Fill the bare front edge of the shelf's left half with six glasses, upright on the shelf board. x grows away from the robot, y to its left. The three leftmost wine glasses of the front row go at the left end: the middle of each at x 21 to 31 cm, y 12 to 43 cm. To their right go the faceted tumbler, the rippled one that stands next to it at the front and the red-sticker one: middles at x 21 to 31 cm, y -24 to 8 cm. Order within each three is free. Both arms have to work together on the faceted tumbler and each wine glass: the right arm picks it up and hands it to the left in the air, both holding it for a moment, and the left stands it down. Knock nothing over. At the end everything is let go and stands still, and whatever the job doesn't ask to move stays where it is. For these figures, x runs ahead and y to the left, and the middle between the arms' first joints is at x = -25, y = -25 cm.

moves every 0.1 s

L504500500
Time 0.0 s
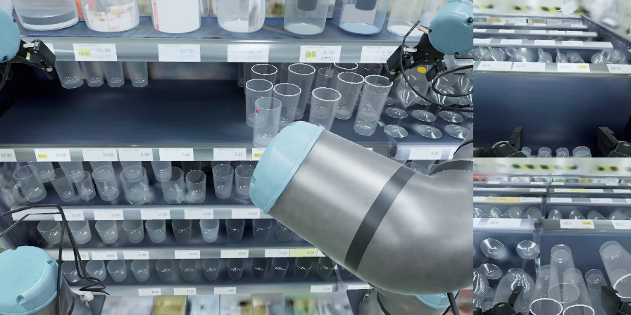C539 R605584434498587549400501495087 L385583425499587550400501495087

L508500500
L528500501
L547500501
L571504502
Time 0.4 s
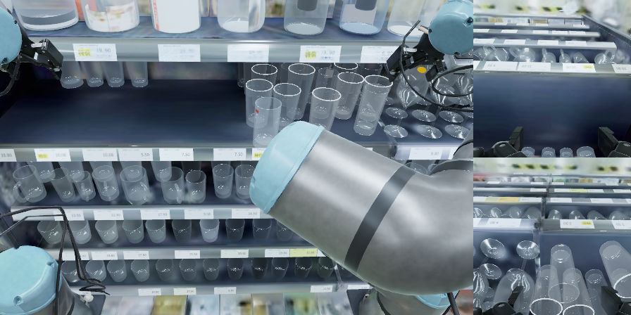C539 R605584434498587549400501495087 L391583425499587550400502495087

L589507502500502500500
L602515502500504500500
L609521501500505500500
L613527501501507501500
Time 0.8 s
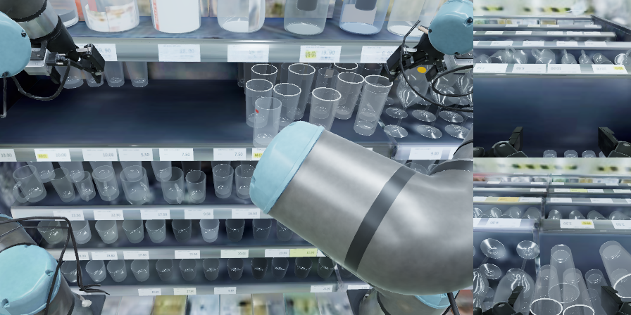C539 R605584434498587549400501495087 L414586426500587550400502497087

L615530500502507501500
L616532500507508501500
L617533500511508500500
L617533500517508499500
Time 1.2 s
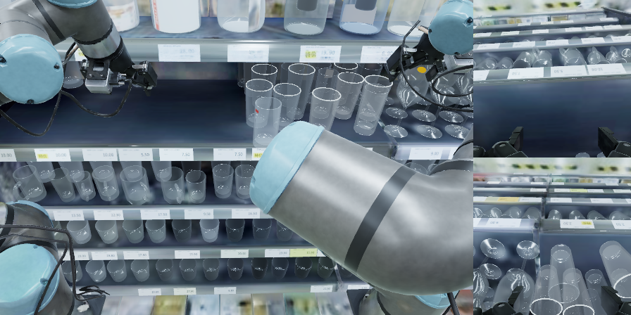C539 R605584434498587549400501495087 L442593426503584553400501504087

L617533500521508498500
L617533500525508498500
L617533500527508497500
L617533500528508497500
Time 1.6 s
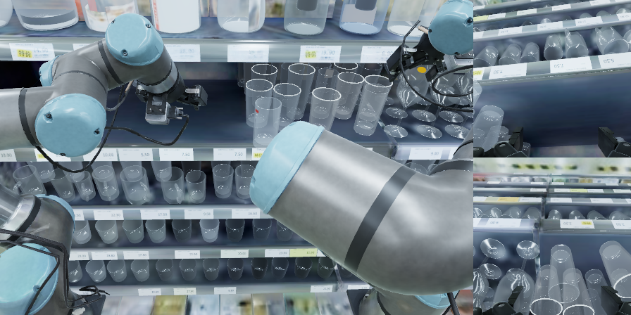C539 R605584434498587549400501495087 L470601427508573568401500511087

L617533500529508496500
L616532500529508496500
L615532500528508495500
L603529499526507495500
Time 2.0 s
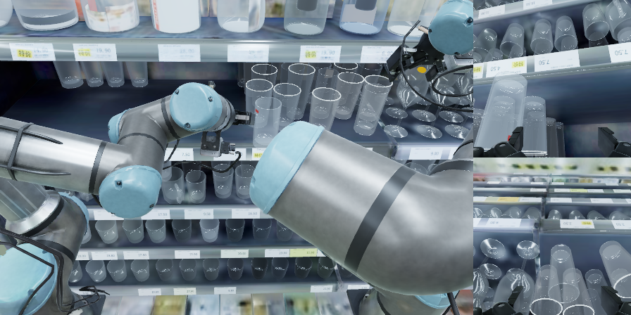C539 R605584434498587549400501495087 L499609428515554583402500518087

L592527499523506496500
L566520499517505497500
L544514499511503498500
L525509499507502499500
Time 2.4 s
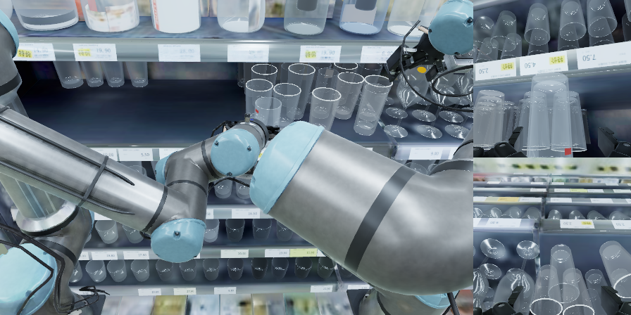C539 R605584434498587549400501495087 L517614428520540589402500522087

L514504500504501499500
L507502500
L504500500
hold
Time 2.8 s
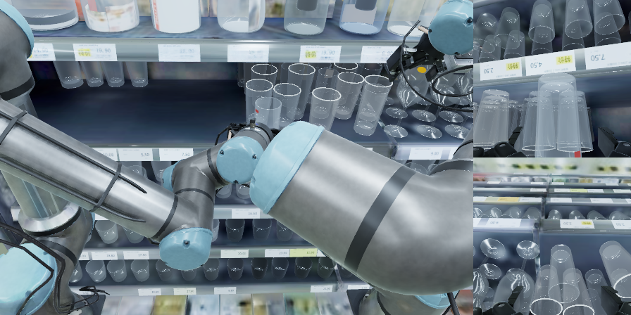C539 R605584434498587549400501495087 L519615428521538590403500523087

hold
hold
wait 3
L500502504
L501504508
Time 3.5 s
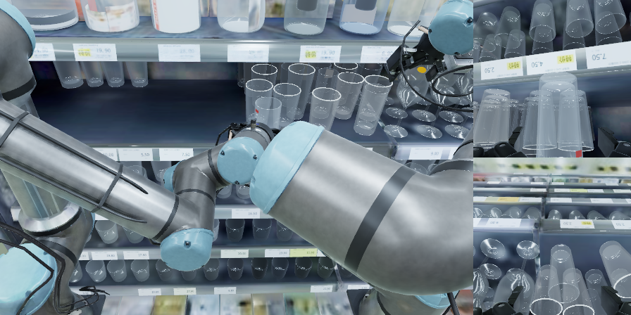C539 R605584434498587549400501495087 L520615428521537590403500523087

L504510522
L507516536
L510521548
L512524555
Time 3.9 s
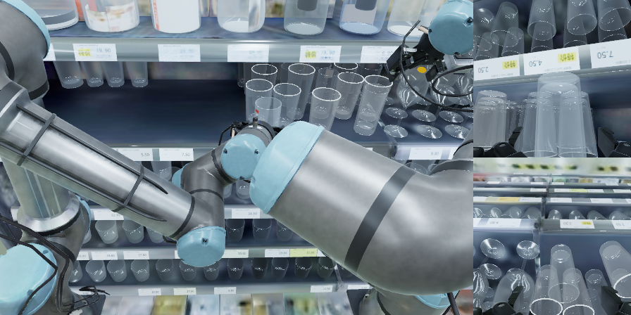C539 R605584434498587549400501495087 L521618435521537590403500523087

L510521548
L508517539
L505512525500500500460
L502507514500500500460
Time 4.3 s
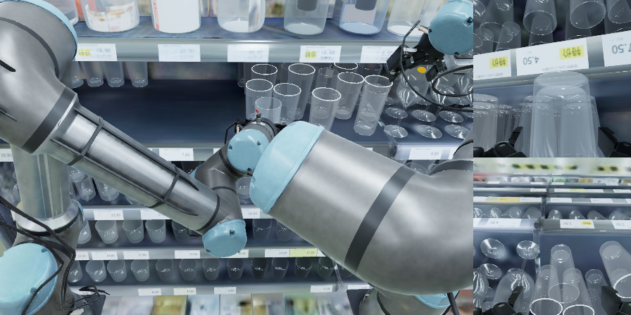C539 R605584434498587549400501495087 L524622445521537590403500523087

L501504507499500500460
L500502503
L500498501499500500460
L500494501500500500460
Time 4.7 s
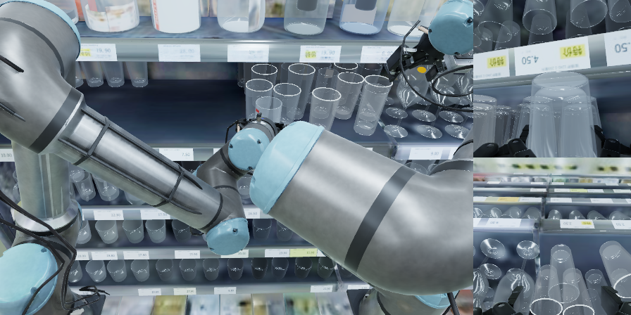C539 R605584434498587549400501495087 L524623446521538590403500523070

L499489500500500500460
L499486500500500500460
L499487500
L499490500
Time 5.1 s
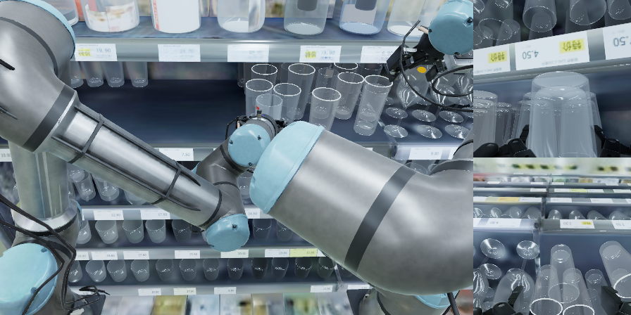C539 R605584434498587549400501495087 L524620446521538590403500523070

L499494500
L500496500
L500497500
hold
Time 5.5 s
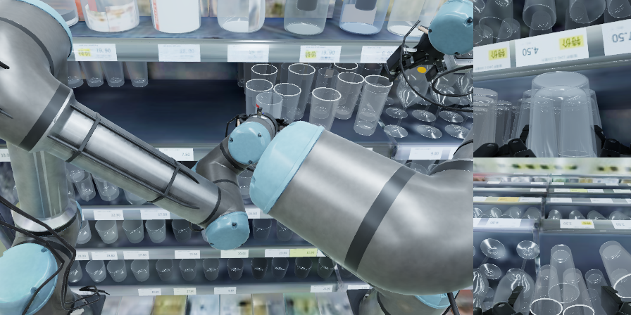C539 R605584434498587549400501495087 L524619446521538590403500523070

hold
hold
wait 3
L498501497
L497501494
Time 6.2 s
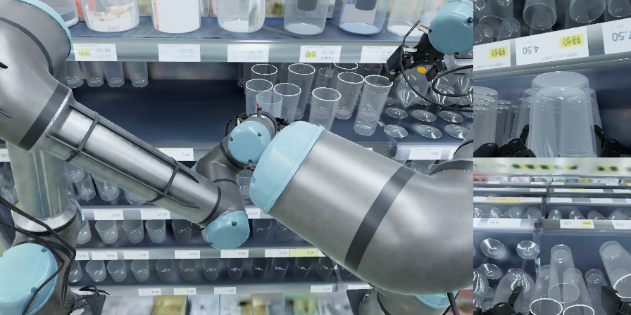C539 R605584434498587549400501495087 L524619446521538590403500523070

L484501484500504500490
L471501475500507501490
L446501474500510500490
L425501476500513500490
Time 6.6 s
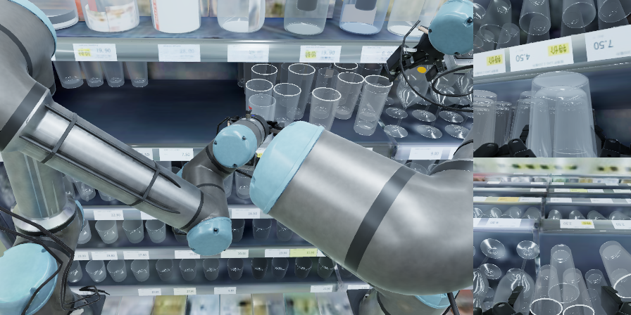C539 R605584434498587549400501495087 L517619441525538589404500527070

L408501488500515500490
L398501499500516500490
R499506502503500500500 L394501515500517500490
R499512504506499500500 L394501527501517500490
